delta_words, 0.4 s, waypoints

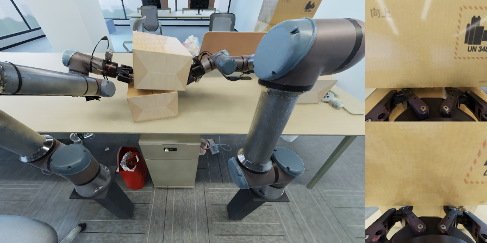R -46 378 730, -91 38 -19, -20 0 98, 87. L -224 334 689, 90 38 20, 22 -1 -98, 88. Camera 514, 0 69 72, 100 0 0

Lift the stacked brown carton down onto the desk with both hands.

R up 9 tipaway 0 open 1 L up 2 tipaway 0
